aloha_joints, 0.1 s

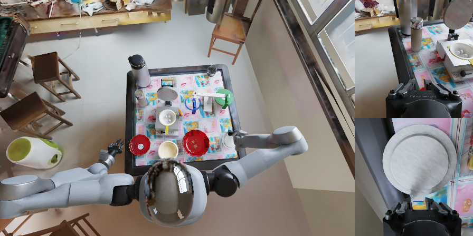R joints -136 -26 30 105 -61 -16 -17, 361 -481 23, 48 -8 -88, 16 99 0, 33. L joints 66 32 41 -139 -78 -29 -16, 305 329 222, 73 -22 -65, -29 -96 0, 21. Camera 19 -27 1361, 34 -2 -94, -8 -100 0
[1.145, 0.554, 0.720, -2.422, -1.356, -0.499, -0.281, 0.20, -2.368, -0.459, 0.524, 1.833, -1.063, -0.286, -0.292, 0.32]

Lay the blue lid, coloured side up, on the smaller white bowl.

[1.145, 0.554, 0.720, -2.422, -1.356, -0.499, -0.281, 0.21, -2.369, -0.459, 0.525, 1.832, -1.062, -0.285, -0.291, 0.00]
